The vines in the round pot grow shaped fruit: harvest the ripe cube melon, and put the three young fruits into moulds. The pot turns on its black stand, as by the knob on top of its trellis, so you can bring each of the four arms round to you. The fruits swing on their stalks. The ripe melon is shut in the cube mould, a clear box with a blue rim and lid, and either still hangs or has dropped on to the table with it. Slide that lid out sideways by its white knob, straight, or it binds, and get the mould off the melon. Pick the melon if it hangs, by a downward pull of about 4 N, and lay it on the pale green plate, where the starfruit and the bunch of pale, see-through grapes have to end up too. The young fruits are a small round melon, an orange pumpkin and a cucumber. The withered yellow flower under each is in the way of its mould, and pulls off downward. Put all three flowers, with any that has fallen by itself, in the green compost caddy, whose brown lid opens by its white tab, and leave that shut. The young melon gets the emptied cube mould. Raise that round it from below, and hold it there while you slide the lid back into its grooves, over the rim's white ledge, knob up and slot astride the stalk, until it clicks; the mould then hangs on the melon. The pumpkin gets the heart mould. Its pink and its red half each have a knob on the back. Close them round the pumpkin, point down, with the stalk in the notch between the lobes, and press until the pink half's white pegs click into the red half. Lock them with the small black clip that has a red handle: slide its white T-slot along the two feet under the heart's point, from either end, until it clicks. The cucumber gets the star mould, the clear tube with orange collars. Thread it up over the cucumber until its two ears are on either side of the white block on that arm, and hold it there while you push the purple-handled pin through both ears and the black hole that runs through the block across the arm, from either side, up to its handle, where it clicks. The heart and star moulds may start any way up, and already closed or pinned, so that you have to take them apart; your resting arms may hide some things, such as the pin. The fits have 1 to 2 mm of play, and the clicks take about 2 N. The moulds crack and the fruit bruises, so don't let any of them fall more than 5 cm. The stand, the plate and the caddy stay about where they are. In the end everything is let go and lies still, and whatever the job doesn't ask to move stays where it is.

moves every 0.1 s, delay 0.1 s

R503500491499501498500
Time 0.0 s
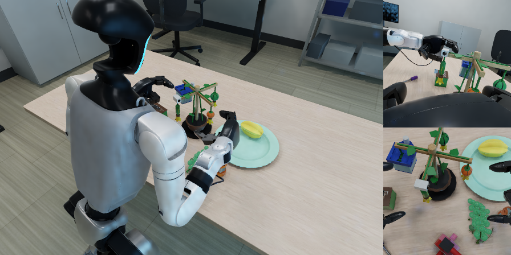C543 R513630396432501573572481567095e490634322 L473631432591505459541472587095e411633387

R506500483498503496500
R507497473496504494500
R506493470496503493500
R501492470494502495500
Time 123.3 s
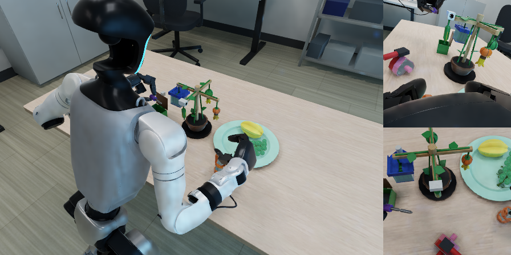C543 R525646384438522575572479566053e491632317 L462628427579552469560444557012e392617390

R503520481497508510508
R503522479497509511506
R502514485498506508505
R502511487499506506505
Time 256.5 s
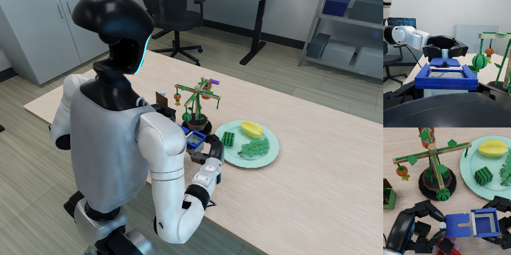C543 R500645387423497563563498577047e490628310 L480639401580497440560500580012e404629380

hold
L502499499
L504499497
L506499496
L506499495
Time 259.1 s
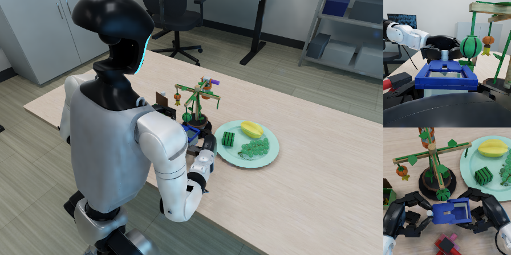C543 R496655404421497561561496579047e491635326 L480648414581497442558498581012e408632387

R496501519 L496501521
R496501516 L496501518
R497500515500499500490 L496500517
R497499515 L496499516
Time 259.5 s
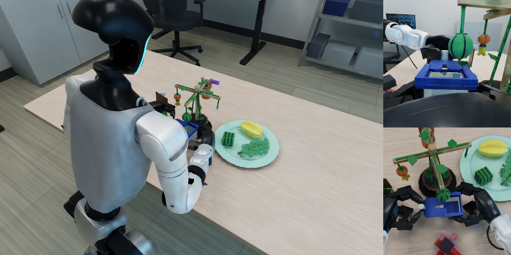C543 R495655410421497561561497579047e492635331 L479649420582496442558498582012e409632390

R497499512 L497499514
R497499511 L498499513500498499492
R497499511 L498499513
R497499512501498499490 L497499513
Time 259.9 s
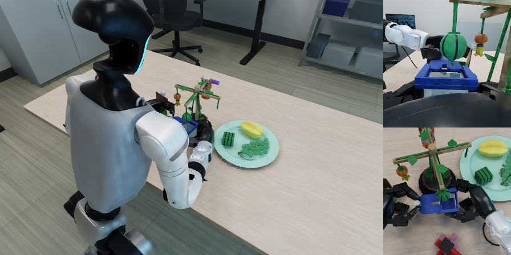C543 R495656413421497561561497579047e492636335 L478649424582496443557499582012e410632392

R497499511 L497498513
R497498508 L498498510
R497497506 L498498507
R497497504 L499498505
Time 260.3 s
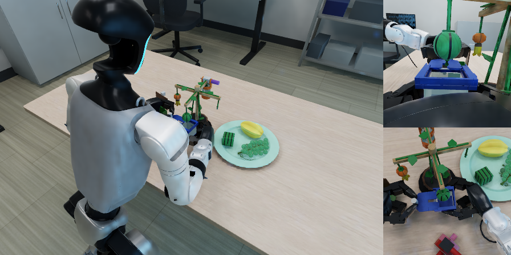C543 R495656415420497560560497580047e493636337 L478649426582496443557499582012e410632394

R497497504 L499497505
R497497504 L499497505
R498497504 L499497505
R498497504 L499498505
R498498503 L499498505
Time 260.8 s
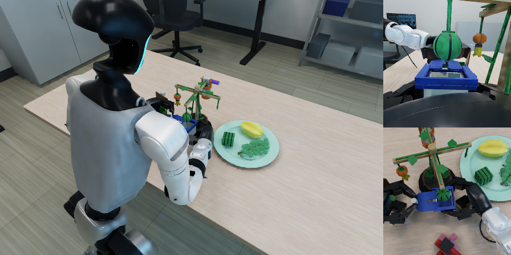C543 R494656416420497560560496580047e493636337 L478649426582496443557499582012e410632394

R498498503 L499498505
R498498503 L499497505
R499498503 L499497505
R499498502 L499498503
R499498502 L500498503
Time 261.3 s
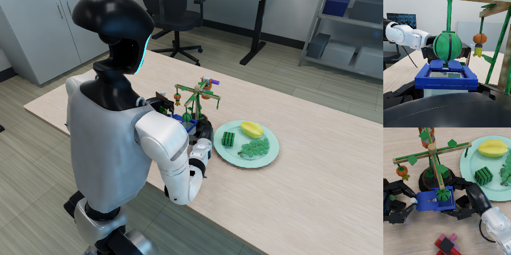C543 R494656416420497560560496580047e493636337 L477649426582496443557498582012e410631394

R499498502 L500498503
R499498502 L500498503
R499498502 L499498503
R499498502 L499498503
R499499502 L500499502
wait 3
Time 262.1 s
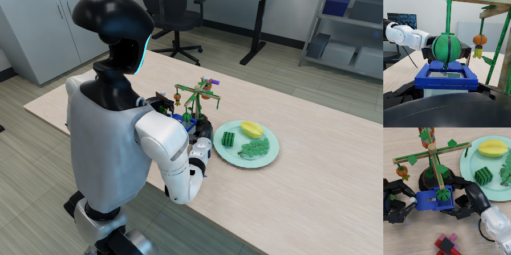C543 R494655416420497559560496580047e493635338 L477649427582496444556498583012e410631394

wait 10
L498500501
R500499500498500500490 L497499502499500500492
R500496500 L497496502
R500493500 L498494500
R500493499 L499493499
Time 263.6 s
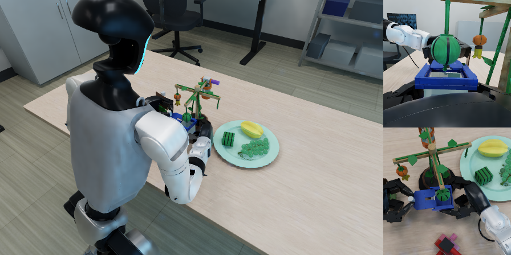C543 R494654417420498559559497580047e493635338 L477648428583495444556498583012e410631394

R500493499 L499493499
R500493498 L499493499
R500494498 L499494499
R500493498 L499494499
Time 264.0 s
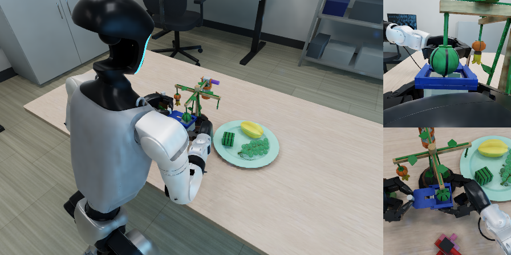C543 R494652417420498559559497580047e493635338 L477645428583495444556498583012e409631395

R500493498 L499493499
R500493498 L498492499
R500492498 L498492499
R501493498 L499492499
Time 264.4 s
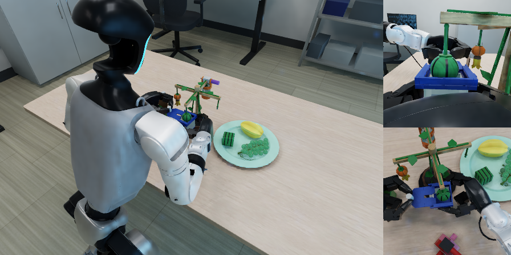C543 R493649417420498559559496580047e493635337 L477643428583495444556498583012e408630395

R501492498 L499492499
R501493498 L499493499
R501492498 L499492499
R501493498 L499492500
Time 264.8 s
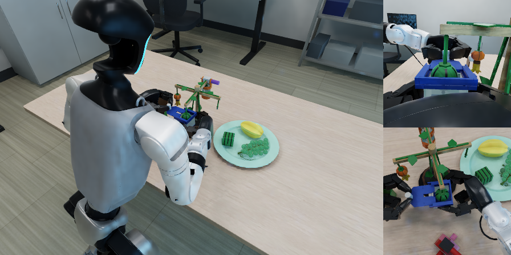C543 R493646417420499559559496580047e493635337 L477640428583495444556498583012e407630395

R502492498 L499491500
R502492498 L498492499
R502492498 L500492498
R502493498 L501492498
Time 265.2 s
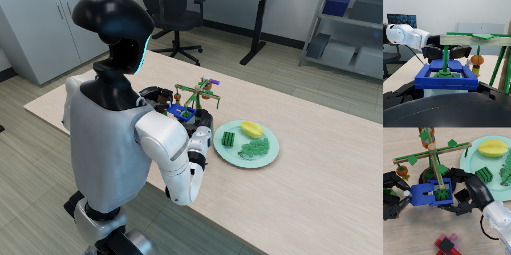C543 R493644417420499560560496580047e494635337 L477637428583495444556499583012e407629396

R502494498 L502494498
R502496499 L503496497
R502498499 L505498496
R502499499 L506499495
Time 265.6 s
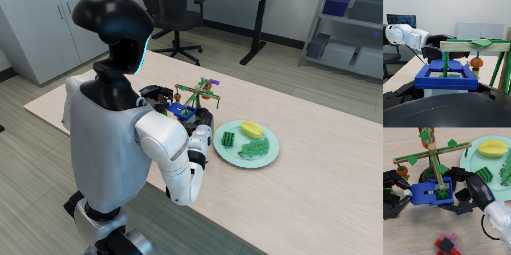C543 R494642417420499560560497580047e494635337 L477636427583495444556499583012e407629396

R502499499 L508499494
R502499499 L508499493
R501499499 L507499493
R501499499 L507499493
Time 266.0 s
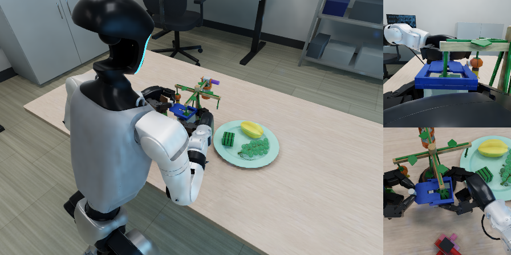C543 R494642417420499560560497580047e494635337 L480636426583495445555499583012e408630396

R502499499 L507499494
R501499499 L507499494
R502499498 L507499494
R502499499 L508499493
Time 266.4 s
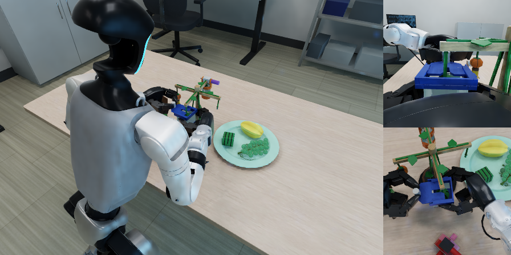C543 R494642417420499560560497580047e494635337 L482636424583495445556499583012e409630396

R502499499 L507499493
L507500493
L507499493
L507500494
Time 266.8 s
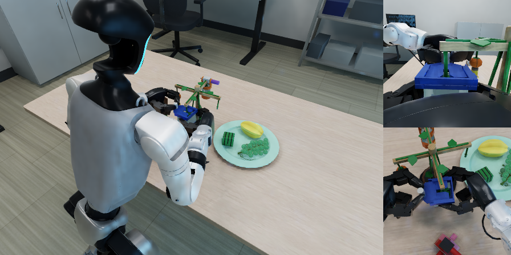C543 R494642417420499560560497580047e494635337 L484636423583495445555499583012e410631396

L507499493
L508499494
L507500494
L506500494
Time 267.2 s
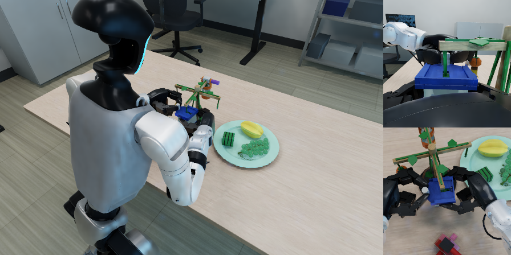C543 R495642416420499560560497580047e494635336 L486636422583495444556499583012e412632396

R498499500 L506499494
R497499500 L505499494
R497499500 L504499494
R497499500 L503499494
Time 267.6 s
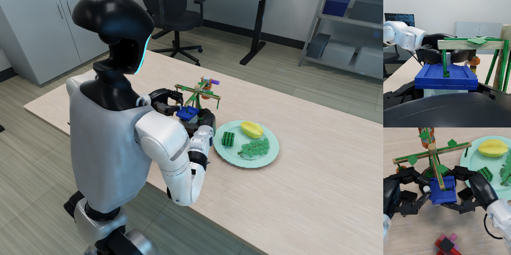C543 R495642416421500561561497579047e494635336 L487636422584496446554499584012e412632396

R497499500 L502499495
R497499500 L502499495
R498499500 L502499495
R498499500 L503499494
R498499500 L503499494
R498499500 L502499495
R497499500 L501499496
R497499500 L499499497
R497499500 L499499497
R498499500 L500499496
R498499500 L500500496
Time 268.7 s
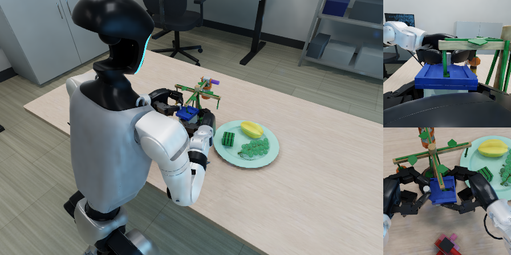C543 R495642416421500561561497579047e494635336 L487636422584496446554498584012e412632396

R498499500 L500500496
R498499500 L500500497
L500500497
L500500497
L500500496
L500500497
L500500497
L500500497
L501500497
R499500501501500500527 L501500497499502500526
R499500501501500500527 L501500497499501500526
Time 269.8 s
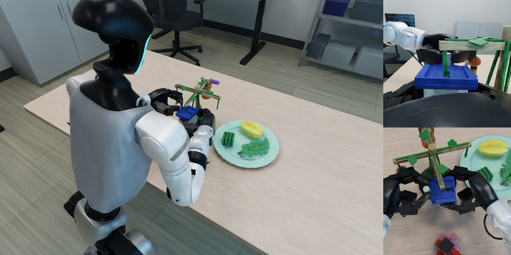C543 R495642416421499561561497579047e494635336 L487635422584496445555498584012e412632396

R499500500500500500523 L501500497499501500521
R506503499499502499515 L500500501500499500514
R507504499498503499510 L499500502500499500510
R507505499498503499507 L500500502500499500508
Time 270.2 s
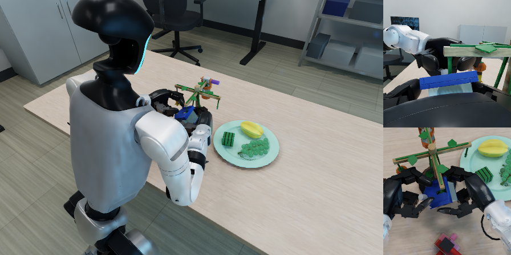C543 R492641417418497558558496581062e494635336 L487635420582495443557499582025e412632395

R507505499498503499506 L499501502500499500506
R507505499498503499505 L499501502501499500505
R507505499498503499505 L500501502501499500505
R507505499498503499500 L499501502500498500505
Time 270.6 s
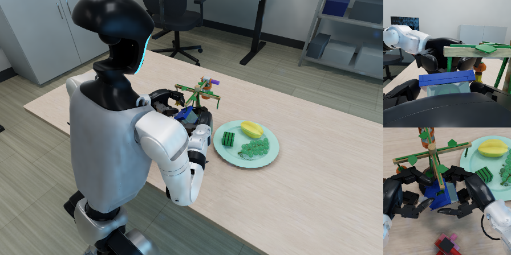C543 R492641417418497558558496581064e494635336 L487635420582494443557499582028e412632395

R507505499498503499500 L499502502500498501505
R507505499498502499500 L499501502
R505504499 L499501502
R503503499 L500501502
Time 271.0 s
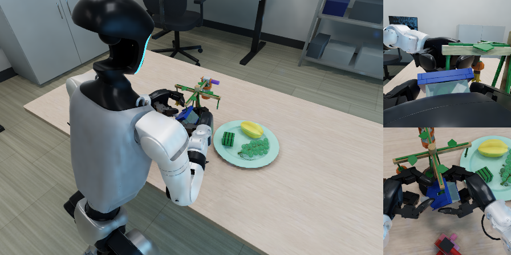C543 R493641417419497559559496581064e494635336 L487635420582494443557499582028e412632395

R503501500 L500501502
R503501500 L499501502
R502501499 L499501502
R502501500 L500500502
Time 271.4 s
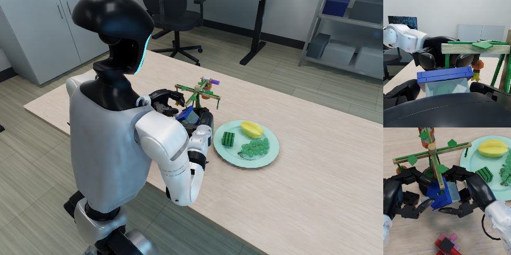C543 R493642417419497559559497581064e494635336 L487635420582494443557499582028e412632395

R502501500 L499501502
R502501500 L499501502
R502501500 L500500502
R502501500 L500500502
L500500502
L499500502
L499500502
L500500502
L500501502
L499501502
L499501502
L500501502
L499501502
L499501502
L500500502
L500501502
L499501502
R500500500498500497505 L494500506
R500500500497499494505 L489499510
R499500499495498489507 L485499513
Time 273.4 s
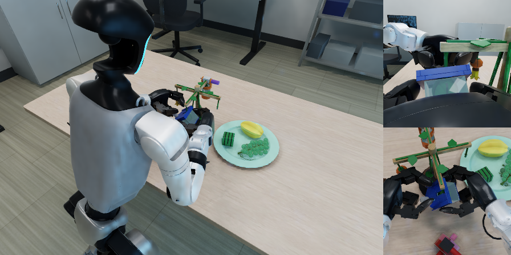C543 R494642416419499559559497580065e495635337 L486635420582495443557499582028e412632395

R498500499494498487507 L485499512
R498501499495498488506 L488499510
R498501500496498491505 L490499509
R499501500496498492505 L491500509
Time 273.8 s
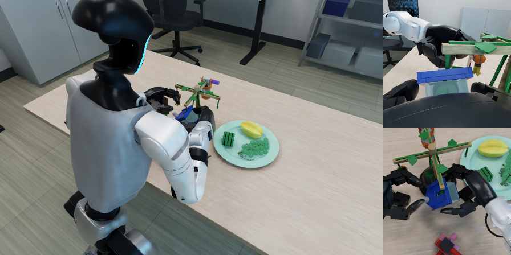C543 R494642416419514557556494582067e497634337 L482635423582495443557499582028e409630396

R499500500496499492505 L491500509
R499500499496499491500 L491500509
R499500499497499493500 L492500507
R500501500496498490500 L494500506
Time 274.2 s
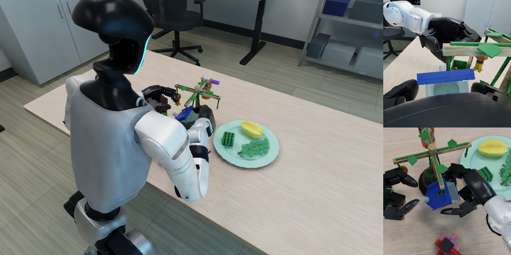C543 R494642416419523554554493584068e500634338 L480634425582495443557499582028e408630396

R499501500494498486500 L497500504
R499501499492497483500 L498501504
R499502498491497482500 L498501503
R500502498493498486500 L498501503
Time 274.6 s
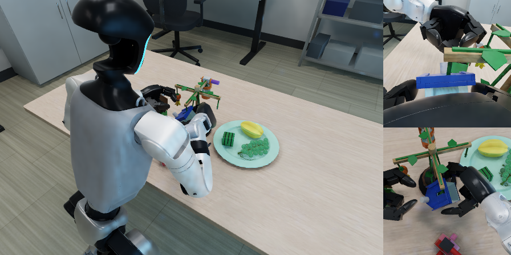C543 R493642416423540549550491586068e503632341 L479634425582495443557499582028e407629396

R500503499495499489500 L498501503
R500502499497499494500 L498501503
R501501500499500497500 L498501503
L498501503
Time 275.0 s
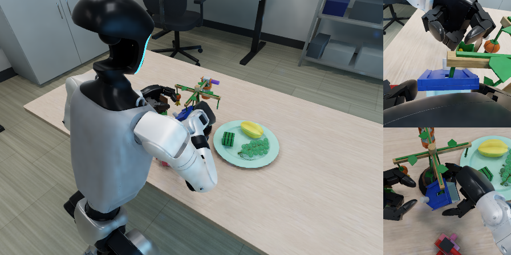C543 R493643416426551544546491588068e506631343 L479634425582495443557499582028e407629396

R502499501 L498501503
R502499501 L498501503
R502499501 L499500502
R502499501
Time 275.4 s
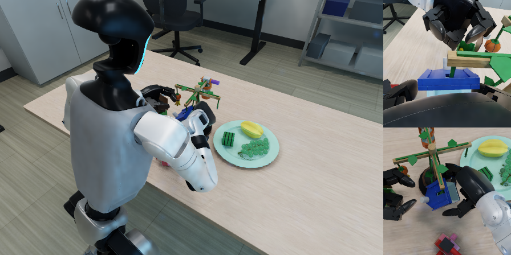C543 R493643416426551544546491588068e506630343 L479635426583495444556499583028e407629396

R502499501
R502499500
hold
hold
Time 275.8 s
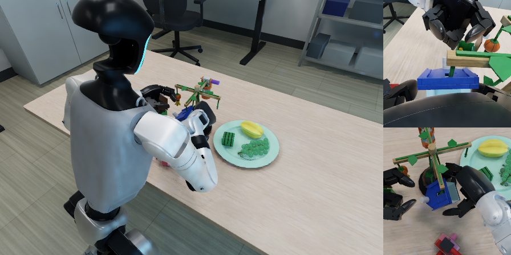C543 R493643416427552544547490588068e506630343 L479635426583495444556499583028e407629396

hold
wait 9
R500500500500500500460
R500500500500500500460
R500500500500500500460
